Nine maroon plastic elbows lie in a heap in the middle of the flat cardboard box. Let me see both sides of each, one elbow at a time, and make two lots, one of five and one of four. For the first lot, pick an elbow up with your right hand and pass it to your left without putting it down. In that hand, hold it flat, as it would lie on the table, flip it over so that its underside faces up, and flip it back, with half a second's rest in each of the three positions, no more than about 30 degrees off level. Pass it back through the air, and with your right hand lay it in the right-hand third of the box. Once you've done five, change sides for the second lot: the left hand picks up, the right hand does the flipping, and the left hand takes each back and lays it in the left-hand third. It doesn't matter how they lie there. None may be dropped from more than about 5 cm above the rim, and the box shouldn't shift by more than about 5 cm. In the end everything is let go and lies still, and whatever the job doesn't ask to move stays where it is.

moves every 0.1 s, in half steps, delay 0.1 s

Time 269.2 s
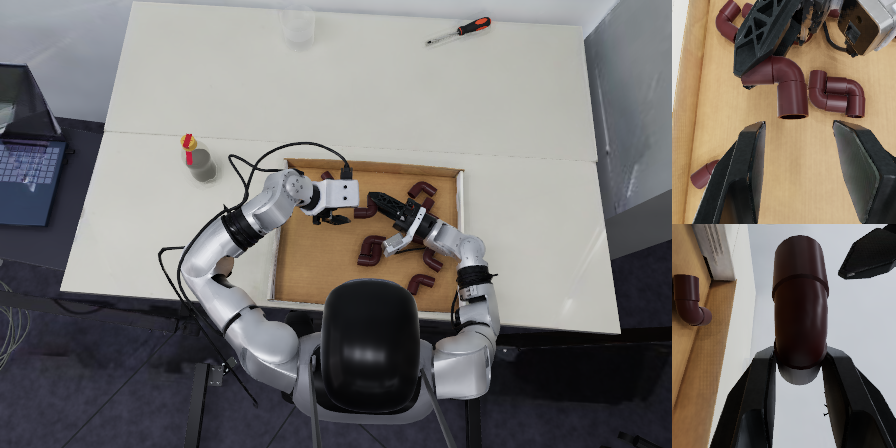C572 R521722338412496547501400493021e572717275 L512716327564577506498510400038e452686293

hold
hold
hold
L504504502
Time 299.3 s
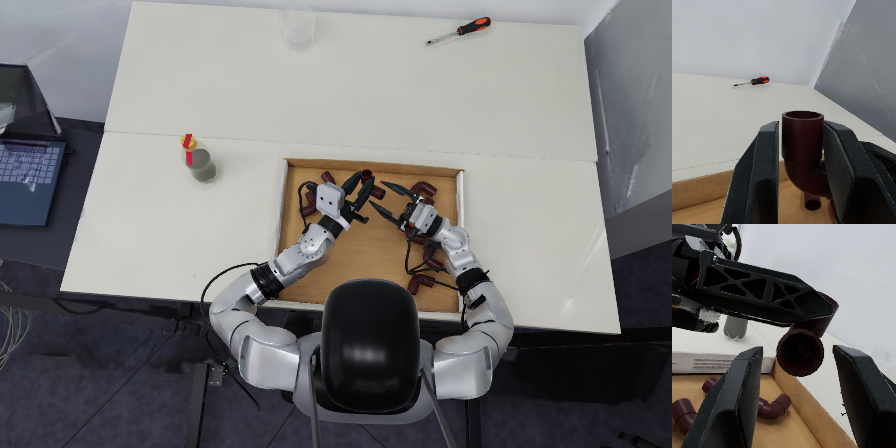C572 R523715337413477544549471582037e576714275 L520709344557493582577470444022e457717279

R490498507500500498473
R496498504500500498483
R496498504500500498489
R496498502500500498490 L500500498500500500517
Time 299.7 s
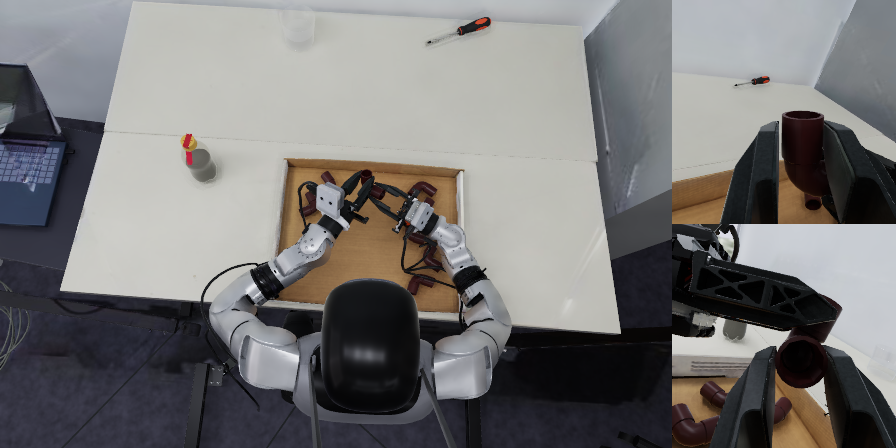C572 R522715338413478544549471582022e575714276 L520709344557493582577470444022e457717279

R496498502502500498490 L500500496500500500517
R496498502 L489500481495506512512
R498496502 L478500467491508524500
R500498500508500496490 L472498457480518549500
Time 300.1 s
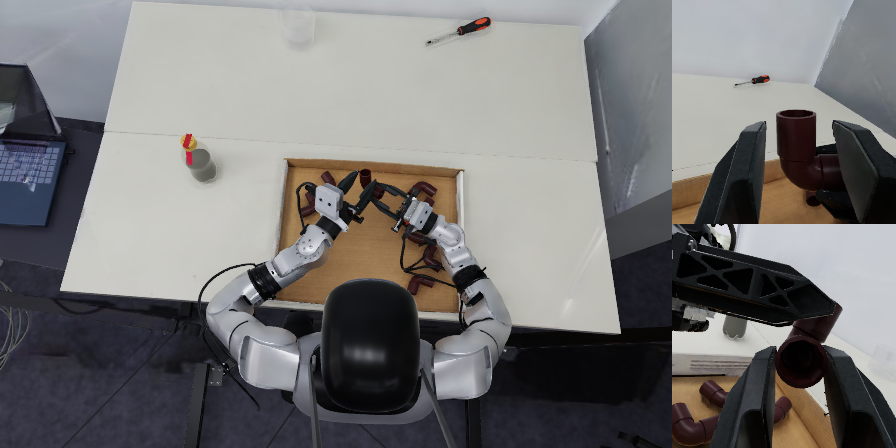C572 R522715339413479544549470582022e575714277 L518709343558496582578474443037e455714279

R500498500516502491490 L477494451471526564500
R500500500541506474490 L480492463464532584500
R500500500562508461490 L488498469457536592500
R500500498587510443490 L489502477457532592500
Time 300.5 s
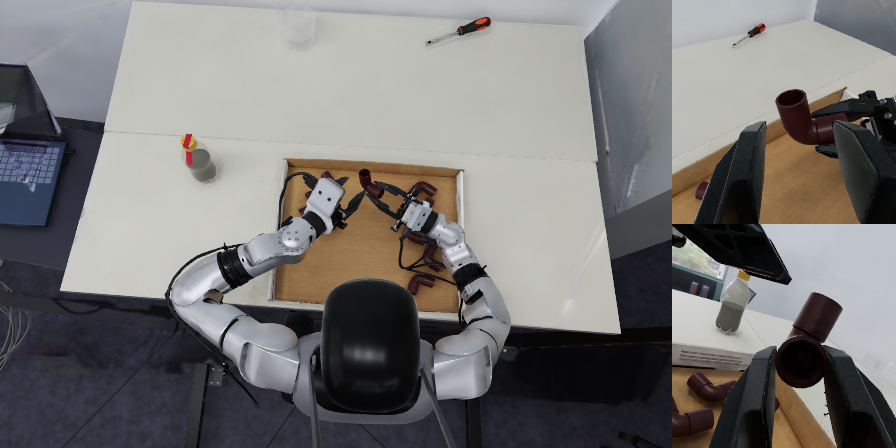C572 R521715339412480543547454575022e574713278 L514705337564530570574499433037e447696284

R500504496601512435490 L475522479453526593500
R500506496610512426490 L473520485460518572500
R502510496610512424490 L470522492467510556500
R502506498605512431490 L476518497479502529500
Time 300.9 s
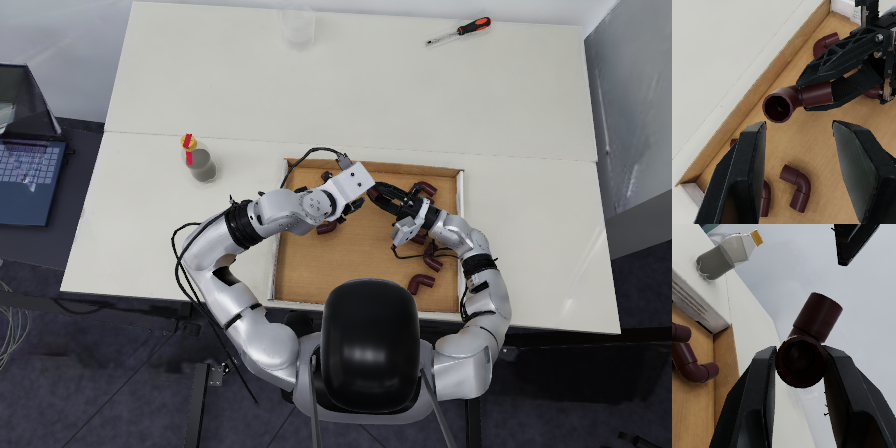C572 R521715339409491540523407530022e575711280 L513704333550571550556518419037e455677295

R502500502597512437490 L484508503489498513500
R502500504572510454490 L492502504494496502500
R502496504551508469490 L496498506
R502496504525506487490 L498494506
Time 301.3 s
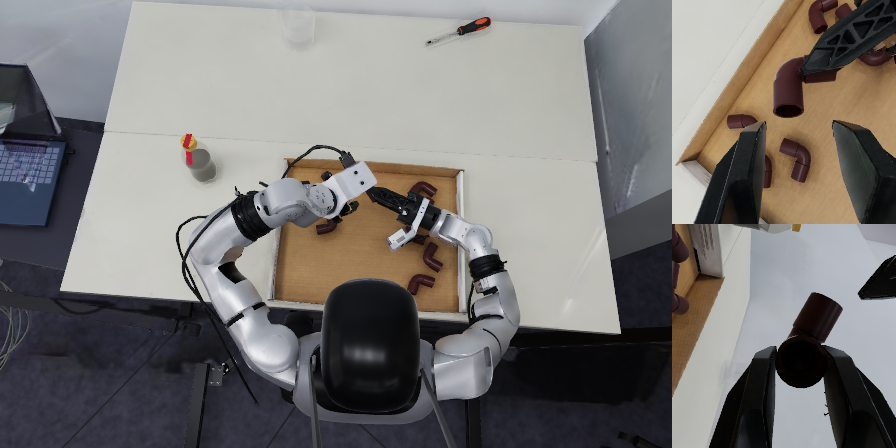C572 R521716338409501542489403479022e578710278 L511706332543579543553517417037e457674297

R504498502512504495490 L498494506e498486496
R504498502 L498496504e498488496
R506498502
R504500502
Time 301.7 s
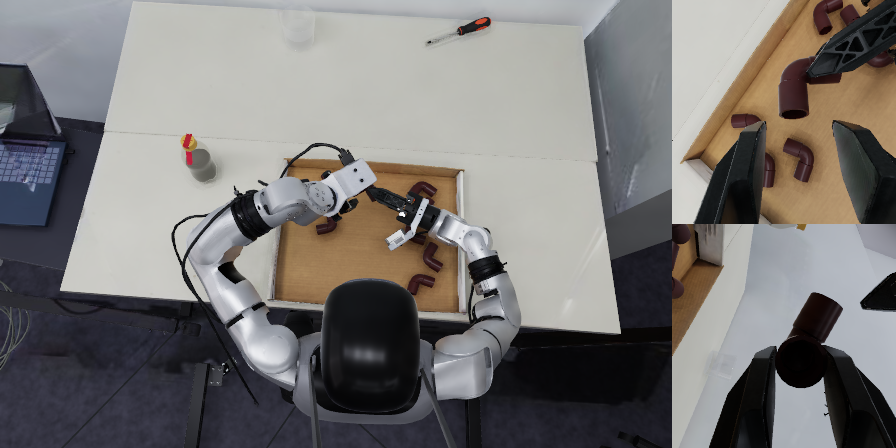C572 R521715338410502543484406471022e578710278 L511705333543579544554517417037e457673297

R504500502
R504498502
hold
R502498500492500504490
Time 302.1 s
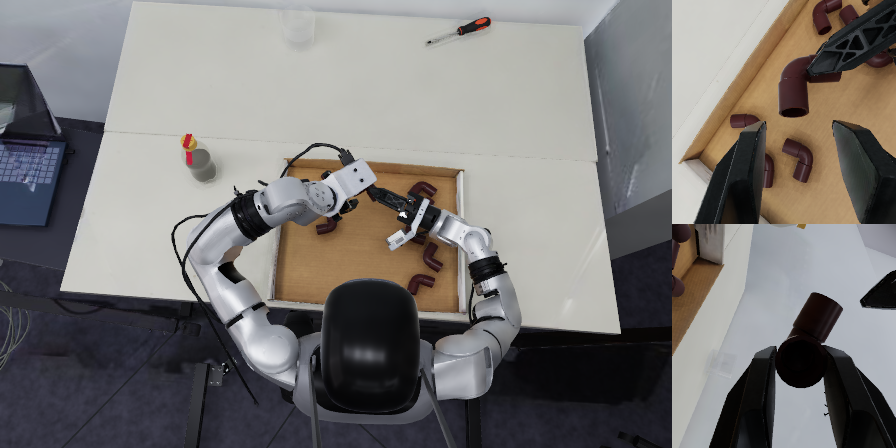C572 R521715339410501544484406471022e578710278 L511705333543579544554517417037e457673297

R500500500486500507490
R500500500453500522490
R500500500426500538490
R500496500385500562490
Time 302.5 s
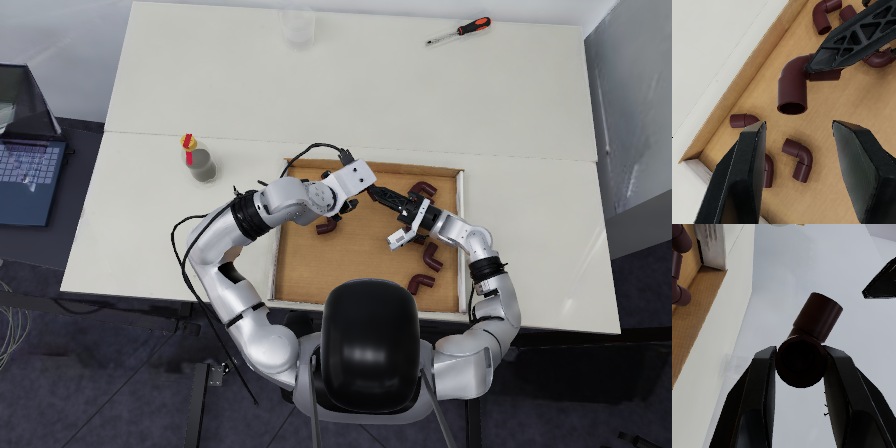C572 R522716339410502544491401487022e578711277 L511705333543579544554517417037e457673297

R500494498360500575490
R498492496334498591490
R496492496321498597490 Le498488496
R492494494313496602490e501510484 Le498488496
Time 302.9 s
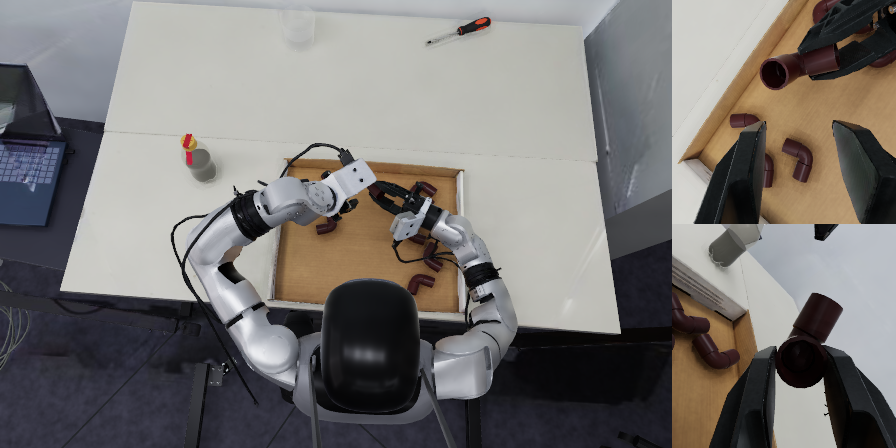C572 R523715340412501547533429562022e577713276 L511705333543579544554517418037e457673296

R489502489311494600490e498504496
R489500487325492593490 L504504496
R491498486338492586490
R491494488369494571490
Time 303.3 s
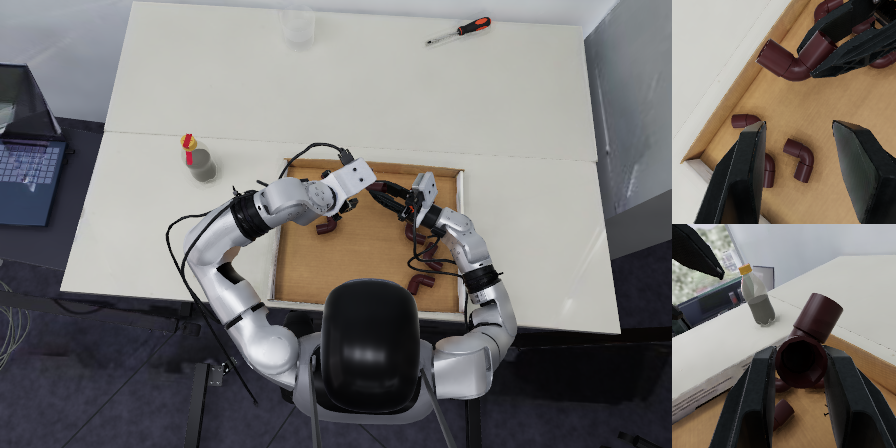C572 R523716340413501549545543579022e577713275 L511705333543579544554517418037e457672296

R493494488393494558490
R496494492436496535490
R496492496469496522490
R496492498490498508490
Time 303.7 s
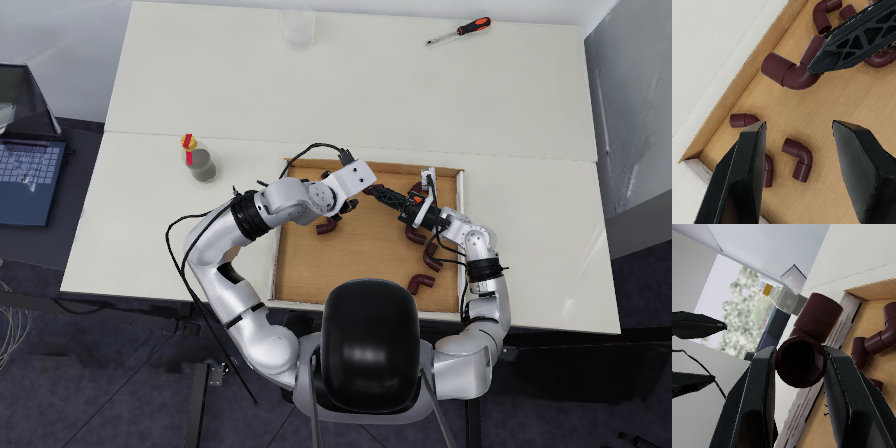C572 R522716339412502547523589539022e575713277 L511706333543579544554516417037e457672296

R496494500
R496492500
R496492500
R496492500
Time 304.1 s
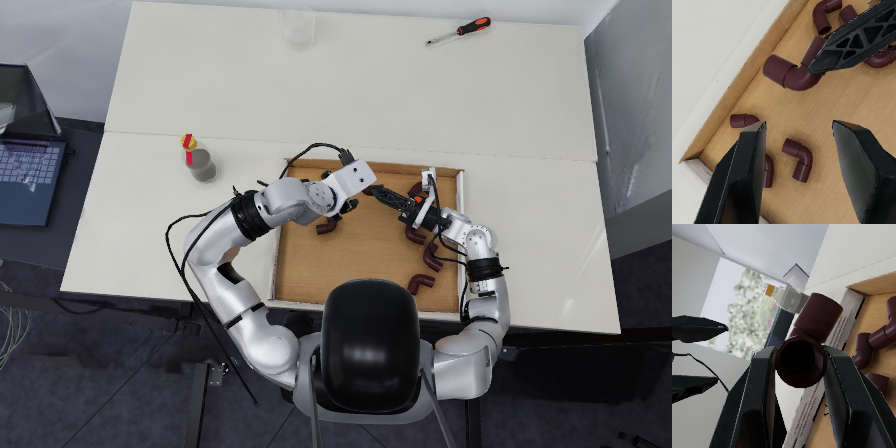C572 R522716339412502547521591536022e575713278 L511705333543579544554517417037e457672296

R496494500
R498496500
hold
R500500500521500489490
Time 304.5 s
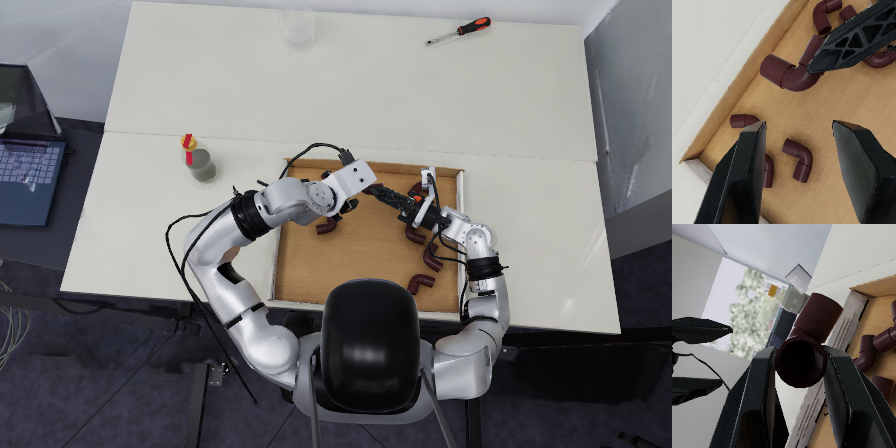C572 R522715339411501546521591537022e575713278 L511705333543579544554517417037e457672296

R500500500541500480490e500508492
R500504500582502458490e503510484
R500506500609502442490
R502504500646502422490
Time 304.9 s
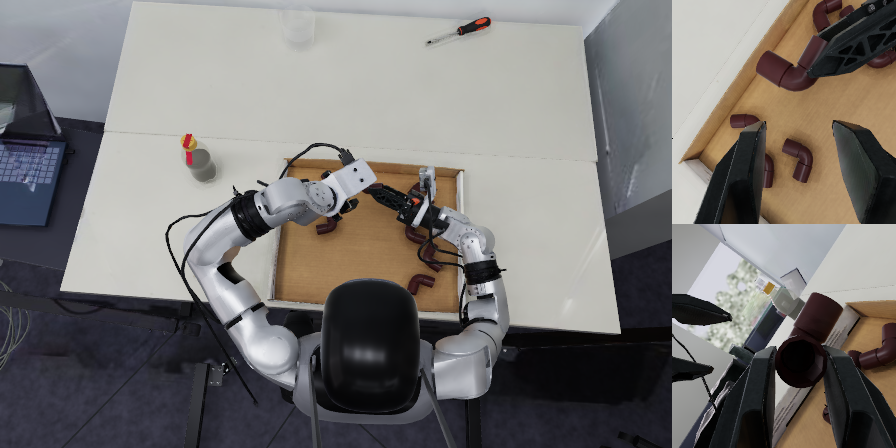C572 R522715339412499547532572562022e575714276 L511705333543579544554517417037e457672296

R498502498666500411490
R496500494683498405490
R494502492691496400490
R493510486685496400490
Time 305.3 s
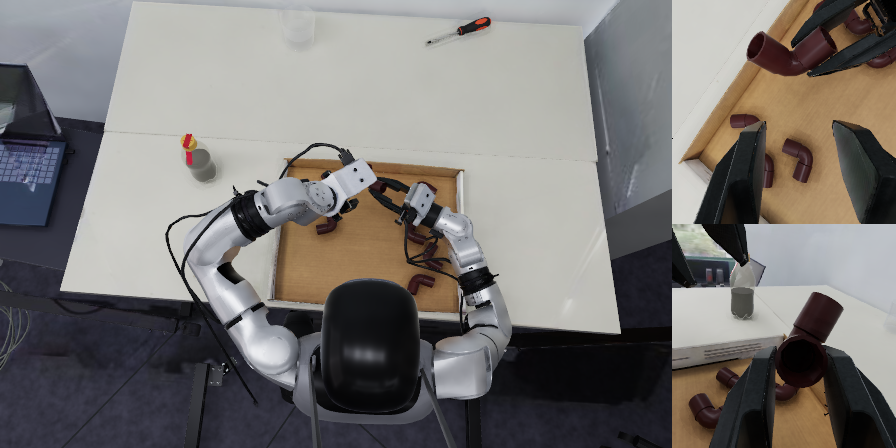C572 R523714341412498548546471584022e576715274 L511705333543579544554517417037e457672296

R491510482679494403490
R491512480654494412490
R493516484634494423490
R498514492595498445490
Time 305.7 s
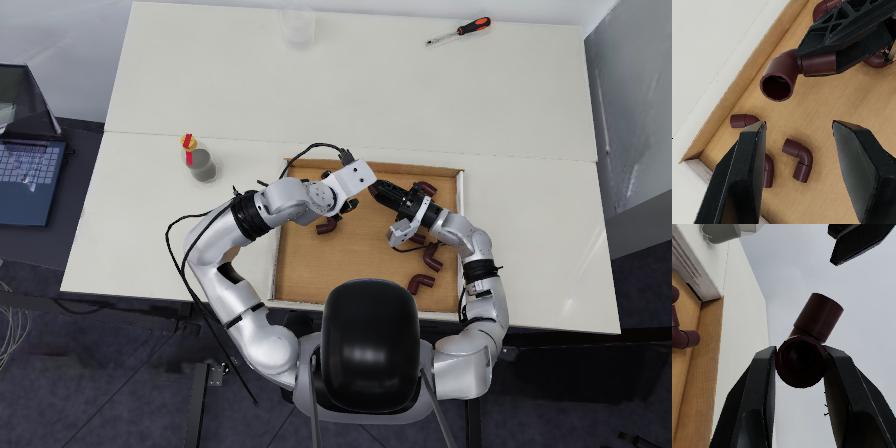C572 R522714340411498546507401509022e575714277 L511705333543579544554517417037e457672296

R500508496568498460490
R502502500535500480490
R502504498515500489490
hold
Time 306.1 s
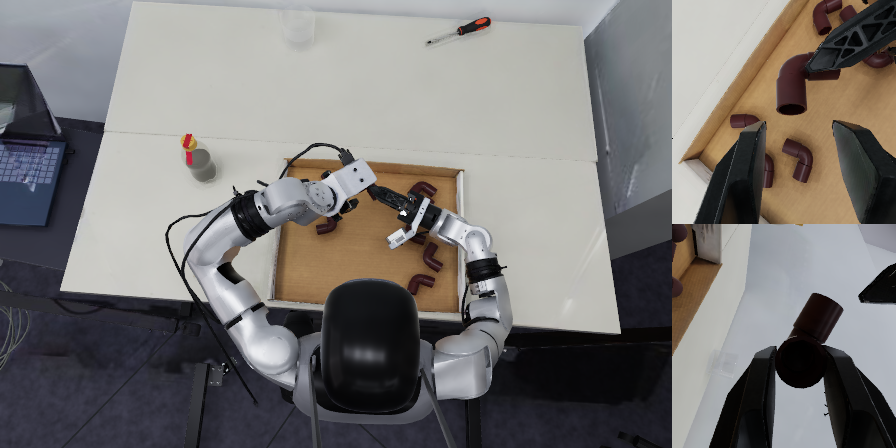C572 R521715339410501544485405472022e576713277 L511705333543579544554517417037e457672296

hold
R502504500
R502504500
R502504500
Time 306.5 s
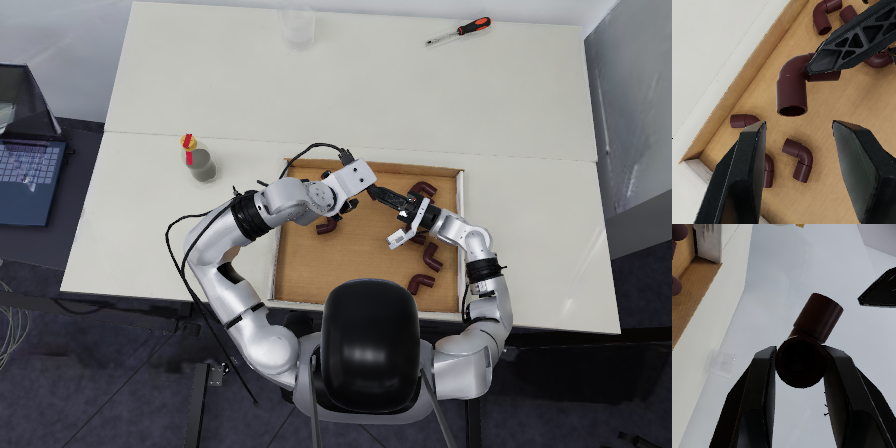C572 R521715339410501544485406471022e576713277 L511705333543579544554517417037e457672296

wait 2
L502504504
L504510506502500502500
L509520512
L511528517500498502500
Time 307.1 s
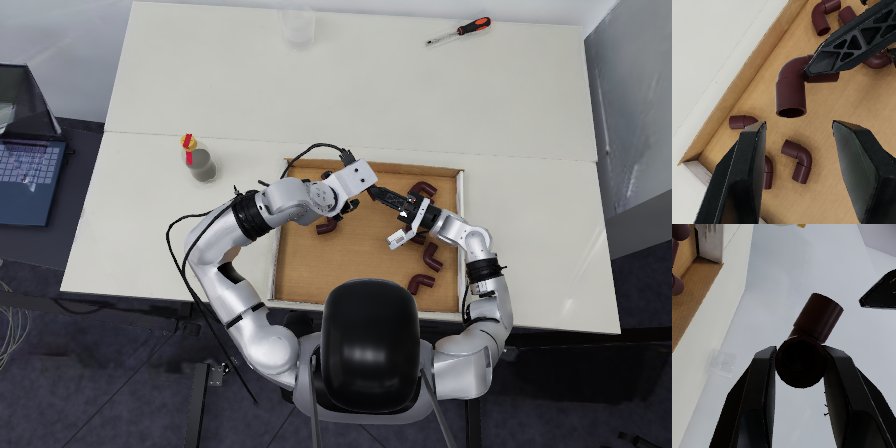C572 R522715339410502544484406471022e576713277 L512706333543579544554517417037e457672296

L513534521
L513534523
L511530521
L509524520
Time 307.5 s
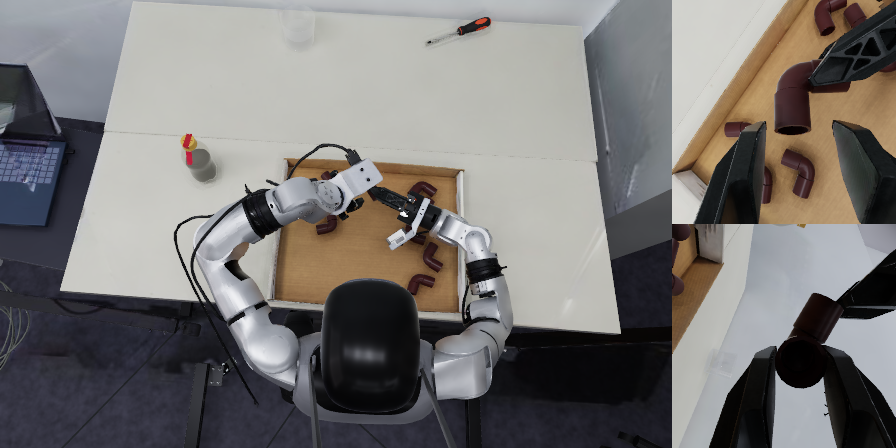C572 R522715339410502544484406471022e576713277 L514711336542579544554517417037e460675298

L507516512502498502473
L502510506500498502473
L502504502500500500484
L504504498498500500489
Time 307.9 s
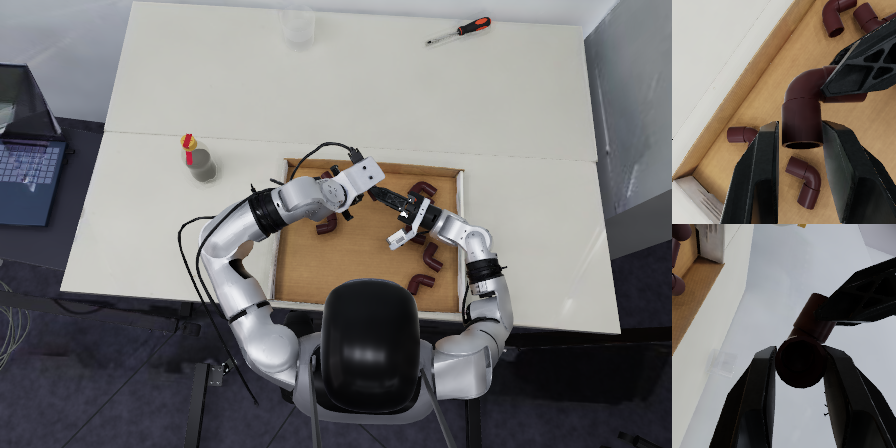C572 R522715339410502544484406471022e576713277 L515713338541579545555518418022e461676299

R500498498500500500518 L502504498498500500489
R502498498500500500518 L502504498498500500489
R533498488488504507513 L483520485496500498490e482526493
R567500481479510511500 L464538470494498496490e461538480
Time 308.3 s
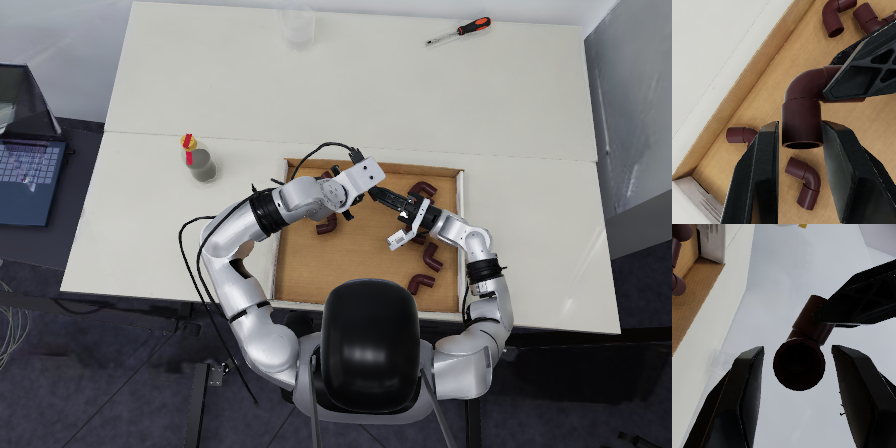C572 R522716338410502544484405472037e577712276 L515714338541580545555517418022e460677298

R605498477455520524500 L433564441490498493490
R623492480440528533500 L412576428490498491490
R628488489422536544500 L412596414487502487490
R624486500416542548500 L422598418489504487490
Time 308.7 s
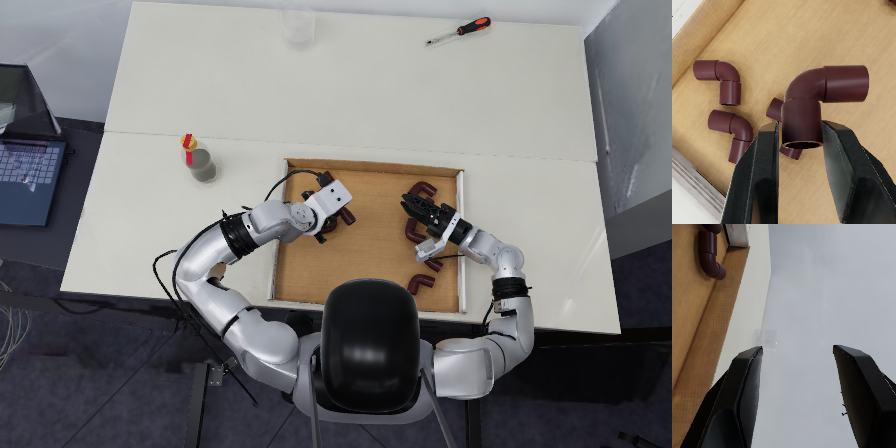C572 R541718335417508555493400503038e584710267 L500729327541583537560506420022e448685289

R614492504414542548500 L449584441495504488490
R608496504416542546500 L470568465500506492490
R582496504434532537500 L493546486504506494490
R564500503449524529500 L494538496
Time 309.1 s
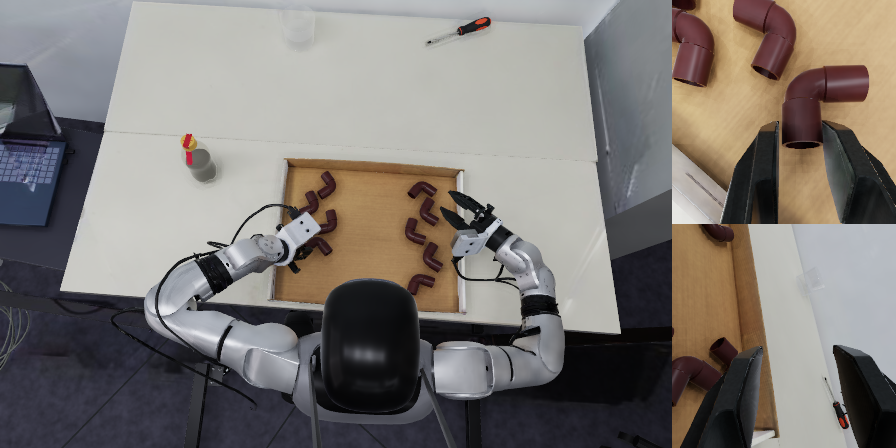C572 R561718335430521568522415549038e591704260 L490744317547582533560498420022e439688276

R536498502473514517500 L496522498502500502515
R520500501488508509500 L498512496500500502515
R510500499 L496508492498500502511
R506498500 L498508494
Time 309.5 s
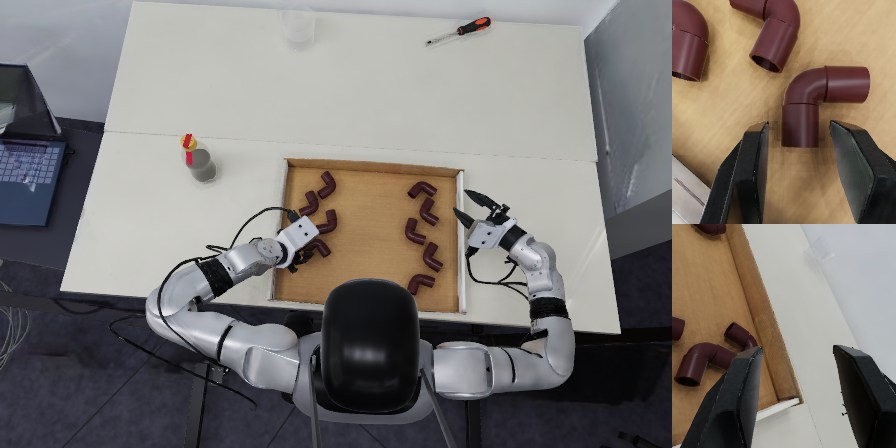C572 R566718335433526570535427560038e593700258 L490747318547581534560499420035e439690275

R506500500 L498506494
R506500500 L498506494
R506500500 L500504494
R506498502 L500502496
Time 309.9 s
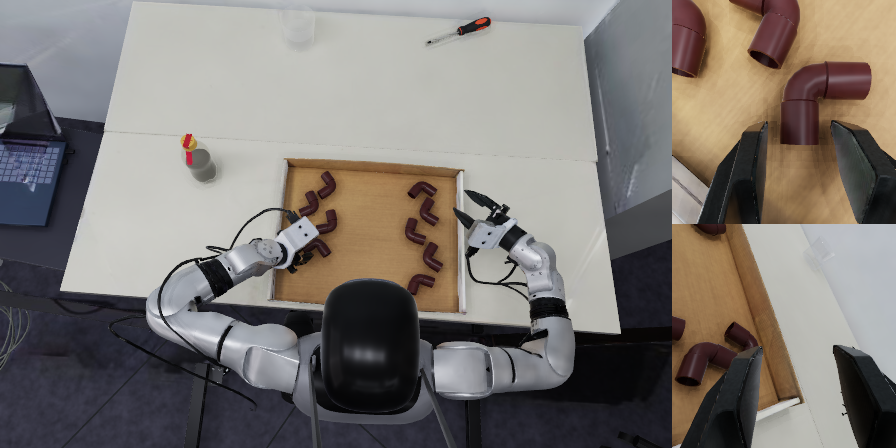C572 R567718335433526570535428560038e593700258 L490748317547581534560499420035e439690275

R504498500
R502498500
hold
hold
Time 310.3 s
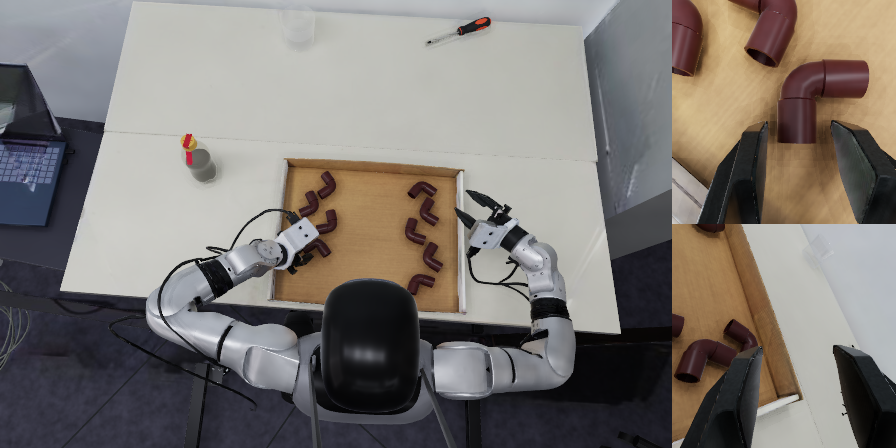C572 R567718335434526570535428560038e593700258 L490748317547581534560499420035e439690274

hold
L490480507504500494500
L483460515509498488500
L463408552532494462500
L454366584551492437500
L444348613564488429500
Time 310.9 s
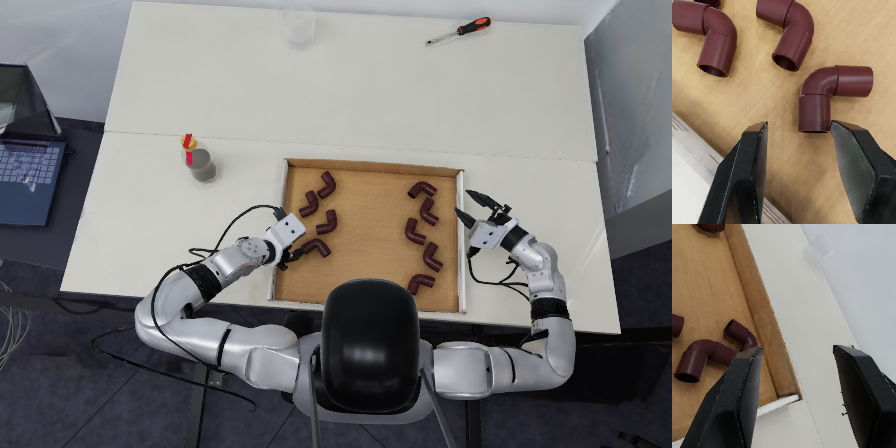C572 R567718335434526570535428559038e593700258 L484740321555573542562498422035e437686270

L452350621568488426500
L466394586549490447500
L473436553531492470500
L485468523513496487500
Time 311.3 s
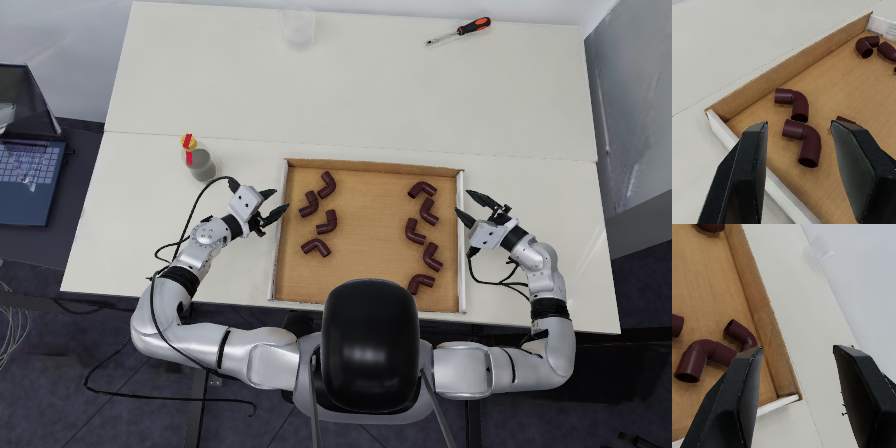C572 R567718335434526570535428559038e593700258 L477721337571533563567498426035e436685267

L493484512506496494500
L496488508
L496490506
L496492506
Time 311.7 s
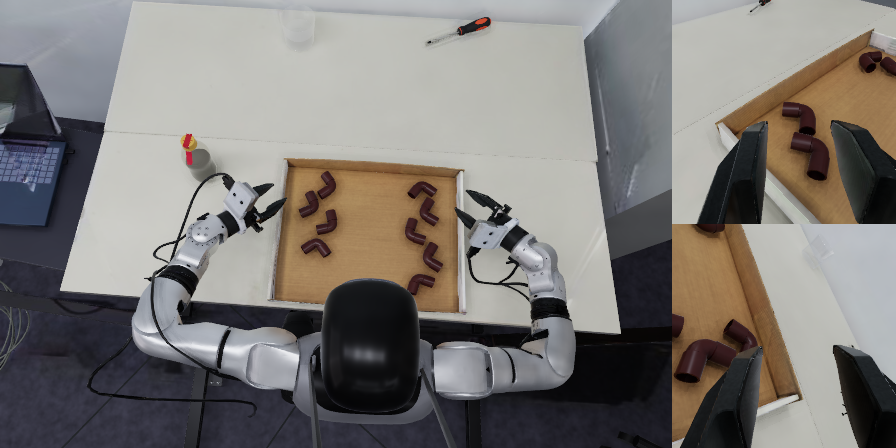C572 R567718335434526570535428559038e593700258 L476719338571529564567498426035e436686267

L498492506
L498494504
L498496502
hold
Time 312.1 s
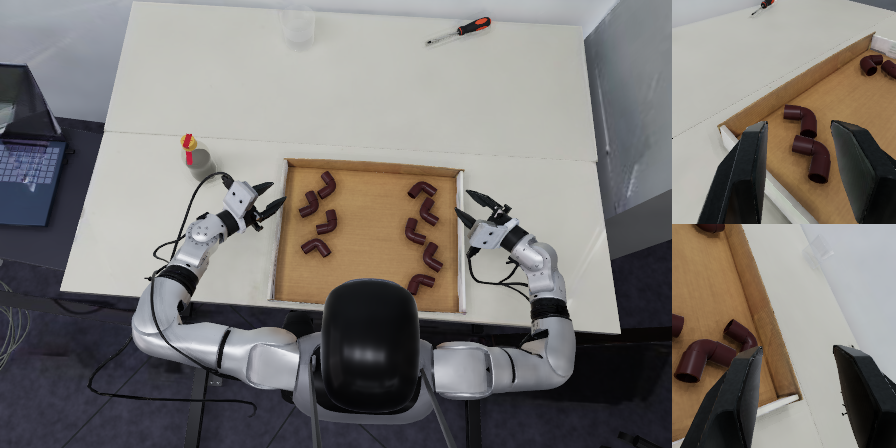C572 R567718335434526570535428559038e593700258 L476718339571528565568498426035e436686267

hold
hold
hold
hold
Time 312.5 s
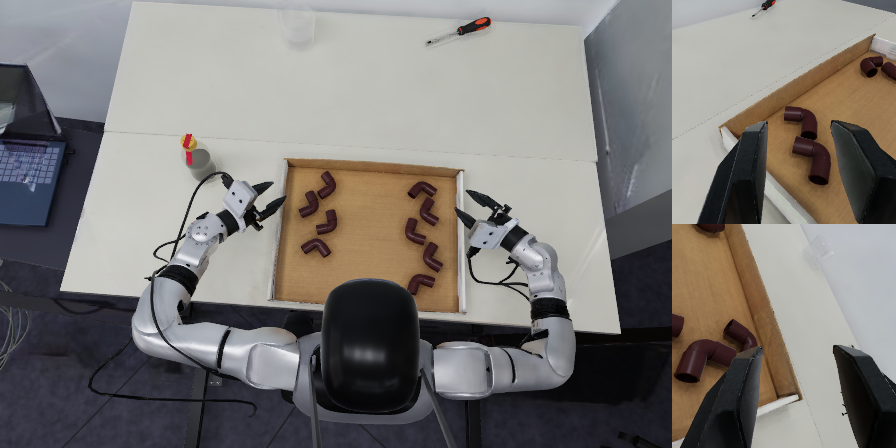C572 R567718335434526570535428559038e593700258 L476718339571527565568498426035e436686267

hold
hold
hold
hold
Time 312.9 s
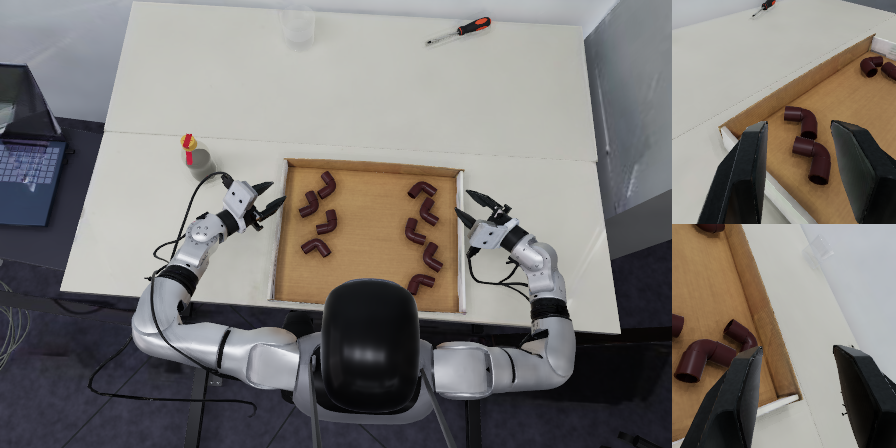C572 R567718335434526570535428559038e593700258 L476718339571527565568498426035e436686267

hold
hold
hold
hold
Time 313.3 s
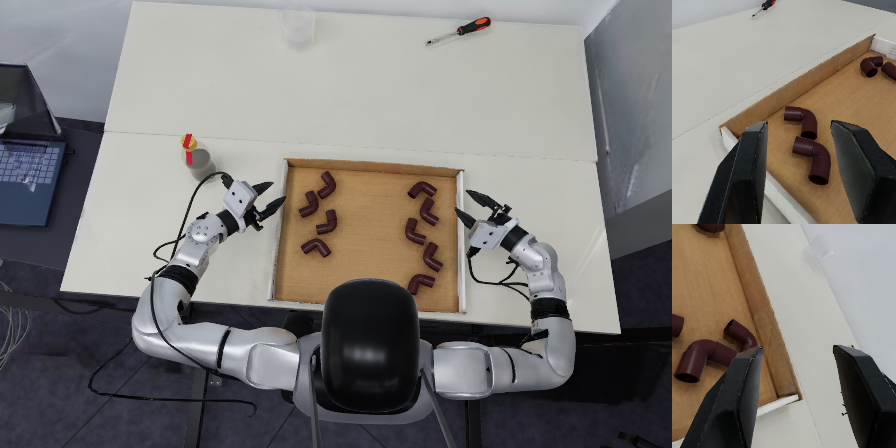C572 R567718335434526570535428559038e593700258 L476718339571527565568498426035e436686267

done
